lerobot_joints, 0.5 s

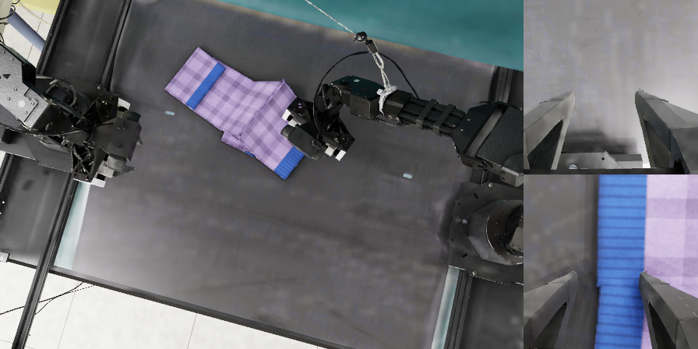R joints -22 30 9 34 56 -110, 79 -36 20, -42 18 -89, 39 92 1, 41. L joints -24 -47 52 11 63 -26, -50 276 183, 0 -42 -91, -100 2 -1, 43. Camera -161 1 1061, 15 4 -99, 25 -97 0
{"right_j1.pos": -22.5, "right_j2.pos": 29.6, "right_j3.pos": 9.4, "right_j4.pos": 33.5, "right_j5.pos": 55.6, "right_j6.pos": -110.0, "right_grip.pos": 67, "left_j1.pos": -24.3, "left_j2.pos": -47.3, "left_j3.pos": 52.1, "left_j4.pos": 10.9, "left_j5.pos": 62.7, "left_j6.pos": -26.4, "left_grip.pos": 70}

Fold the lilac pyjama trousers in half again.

{"right_j1.pos": -22.1, "right_j2.pos": 30.1, "right_j3.pos": 10.0, "right_j4.pos": 32.6, "right_j5.pos": 54.9, "right_j6.pos": -109.4, "right_grip.pos": 0, "left_j1.pos": -24.3, "left_j2.pos": -47.3, "left_j3.pos": 52.1, "left_j4.pos": 10.9, "left_j5.pos": 62.7, "left_j6.pos": -26.4, "left_grip.pos": 70}
